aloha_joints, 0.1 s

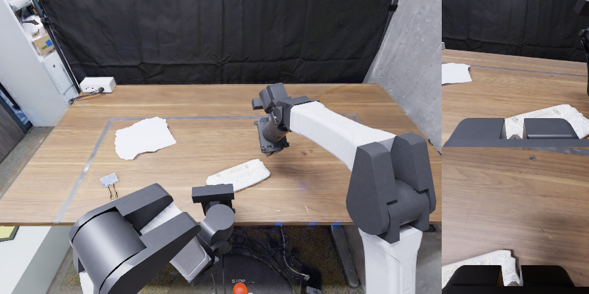R joints 17 124 106 -43 5 8, 479 -108 81, 49 7 -87, 14 -99 0, 0. L joints -46 113 30 78 -47 -9, 368 47 59, 100 3 -6, 4 -100 9, 0. Camera -12 39 633, 69 0 -72, -1 -100 -1
[-0.798, 1.977, 0.525, 1.359, -0.821, -0.156, 0.00, 0.305, 2.159, 1.847, -0.744, 0.085, 0.138, 0.00]

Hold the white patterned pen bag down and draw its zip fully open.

[-0.806, 1.996, 0.524, 1.354, -0.830, -0.151, 0.03, 0.311, 2.192, 1.850, -0.756, 0.077, 0.150, 0.03]
